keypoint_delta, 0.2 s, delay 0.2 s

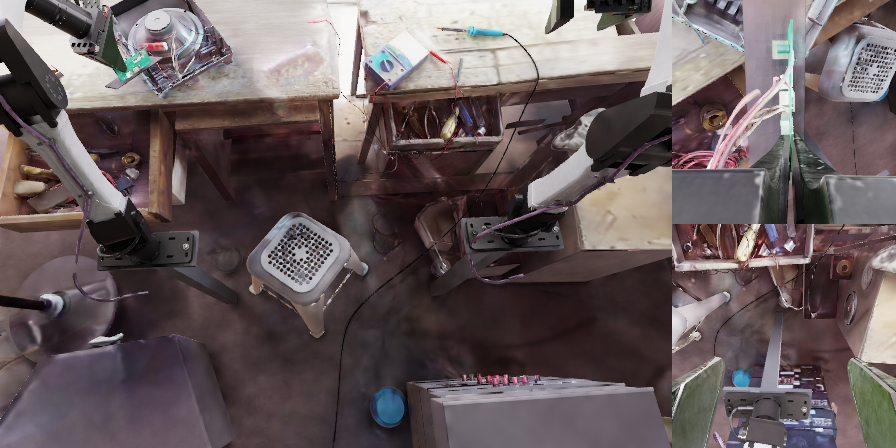R 408 516 549, -4 88 46, 100 1 7, 87. L -477 677 611, 43 88 19, 87 -34 -36, 1. Camera 826, -1 94 33, 100 1 0

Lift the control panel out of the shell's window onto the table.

R500500500 L487470452421530496427520471
